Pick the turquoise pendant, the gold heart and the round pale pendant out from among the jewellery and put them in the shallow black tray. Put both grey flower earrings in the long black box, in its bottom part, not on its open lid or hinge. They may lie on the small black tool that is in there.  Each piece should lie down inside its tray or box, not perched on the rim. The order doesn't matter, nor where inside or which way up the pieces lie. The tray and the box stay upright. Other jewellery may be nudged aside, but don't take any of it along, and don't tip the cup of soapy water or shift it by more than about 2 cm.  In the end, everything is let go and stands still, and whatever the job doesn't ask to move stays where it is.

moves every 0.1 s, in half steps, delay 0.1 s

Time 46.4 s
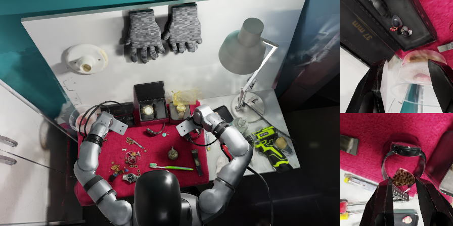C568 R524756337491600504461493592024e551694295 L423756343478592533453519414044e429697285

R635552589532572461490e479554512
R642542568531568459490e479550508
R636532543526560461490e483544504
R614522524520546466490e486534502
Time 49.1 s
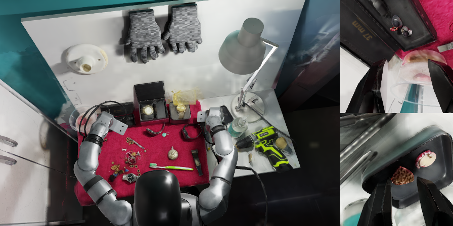C568 R555773351529593521508476597033e544709297 L423756343478592533453519414044e429697285

R496500500
R496482500
R496466500
R475450489498504514500
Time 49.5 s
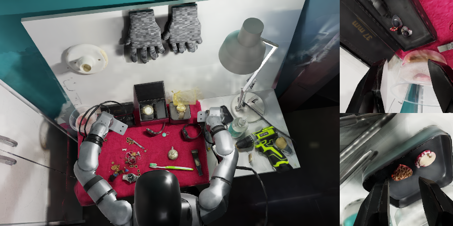C568 R555770351529594520508476597031e546707296 L423756343478592533453519414044e429697285

R450444478495508530500
R433442469493510542500
R423442468493508544500
R421440467493508544500
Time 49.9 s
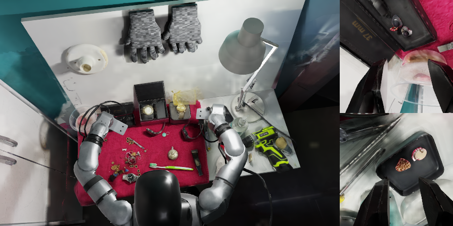C568 R548760346513598517518481597031e552701295 L423756343478592533453519414044e429697285

R421438467493508546500
R421438467495508546500
R423436469495508546500
R419434469495508546500
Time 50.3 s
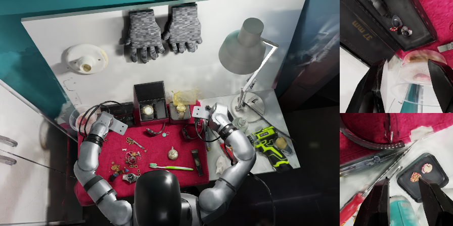C568 R538751341491599513527490596031e556695292 L423756343478592533453519414044e429697285

R419432469495508546500
R421430467495508548500
R423428468497508546500
R446450480499506532500
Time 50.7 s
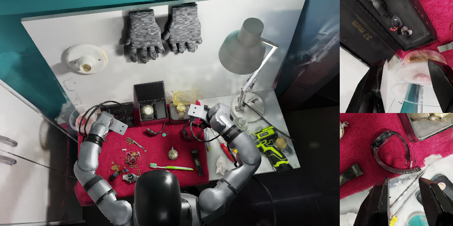C568 R526740335467594511534502594031e559693289 L423756343478592533453519414044e429697285

R469474489498502518500
R486490498499500508500
R492494499
R492494501
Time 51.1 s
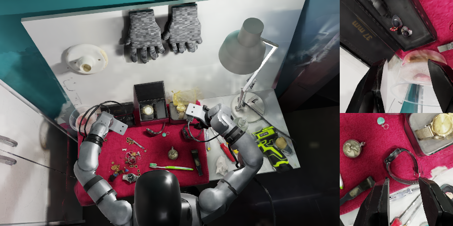C568 R523738334461592510535505593031e560692289 L423756343478592533453519414044e429697285

R494494501
R494494501
R496498500
hold
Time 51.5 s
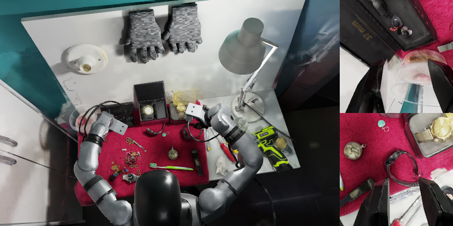C568 R522737334460591510535505594031e560692289 L423756343478592533453519414044e429697285

hold
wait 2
R494506499e496500504
R476520501494498501500e484506514
R454544501488498503500e467512529
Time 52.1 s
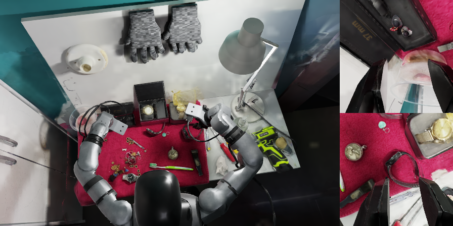C568 R520738334459591509534506594031e558693290 L423756343478592533453519414044e429697285

R432564499482498502500e449516543
R424578496480500496500e433516545
R418588491479500490500e416516547
R422592492484502482500e405514542
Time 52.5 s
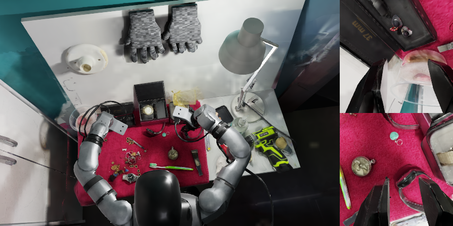C568 R505751332459591497531517593031e547696297 L423756343478592533453519414044e429697285

R434588495492504477500e402512532
R448578500503504472500e403510522
R463564510509504471500e408506512
R472546515515504471500e419504503
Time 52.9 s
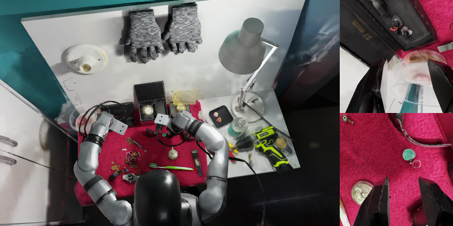C568 R492765330472596495532515593031e531698301 L423756343478592533453519414044e429697285

R486530521517504476500e438502499
R498516520514504483500e462498498
R506506517509504491500e482496498
R511500513507502495500
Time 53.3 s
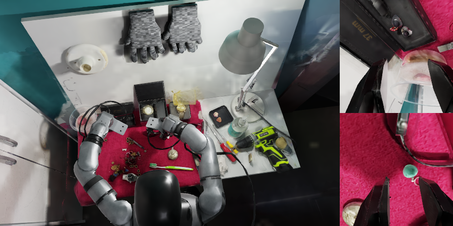C568 R489769332481598501535505594031e522699302 L423756343478592533453519414044e429697285

R509498509
R509496509
R507496509
R507496509
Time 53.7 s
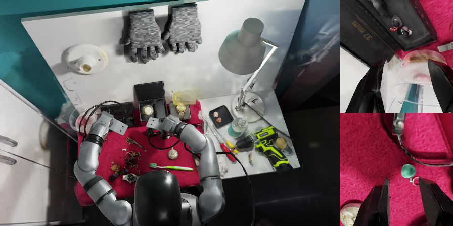C568 R489769332481598502535504594031e522699302 L423756343478592533453519414044e429697285

R505498507
R504498504
R502498504
hold
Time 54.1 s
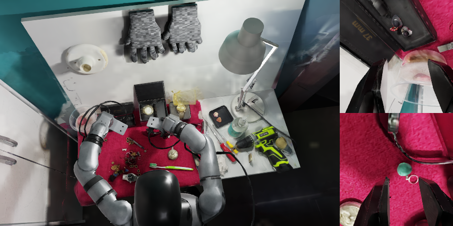C568 R490769333482598503535503594031e521698302 L423756343478592533453519414044e429697285

hold
hold
hold
R496522502
R491542505
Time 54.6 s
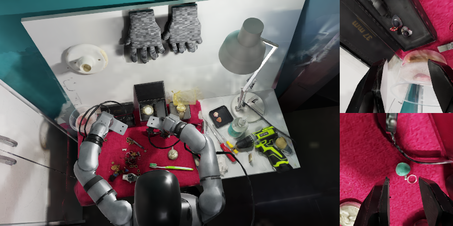C568 R489769333482598504535503594031e521700301 L423756343478592533453519414044e429697285

R494542503
R503528506
R508514505
R504510498
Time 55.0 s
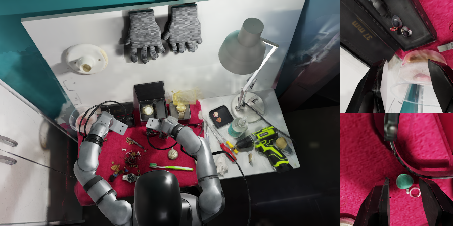C568 R488774334482598504535503594031e518703301 L423756343478592533453519414044e429697285

R506508499498500498480
R506508497498500498480
R506506499498500498488
R506506497498500498495
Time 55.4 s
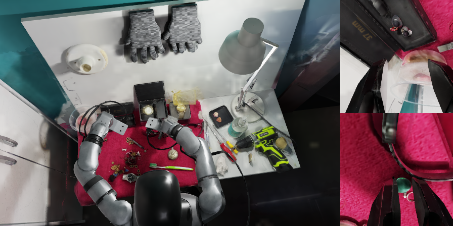C568 R488775334482598504535503594011e517704300 L423756343478592533453519414044e429697285

R506506497
R504506496
R506480497
R506456497
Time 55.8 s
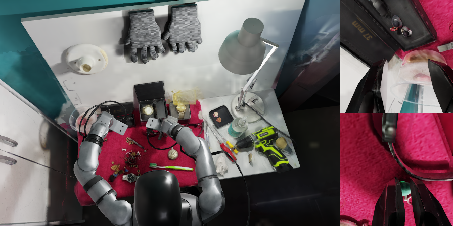C568 R489774334483598504535503594011e520702301 L423756343478592533453519414044e429697285

R532434505506500499500
R549424515514498500500
R570424518518498498500
R565424515518496498500
